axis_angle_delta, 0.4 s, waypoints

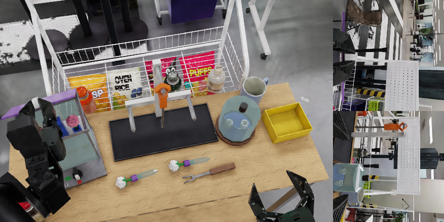R 382 -229 253, 98 18 1, 18 -98 4, 94. L 585 312 420, 95 20 -26, 20 -98 -1, 12. Camera 152 77 1088, 47 -8 -88, -17 -99 0

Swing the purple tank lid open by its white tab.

left position: 4.7 0.9 2.8; rotation: -0.28 0.96 0.00 5.2; gripper: 0.6
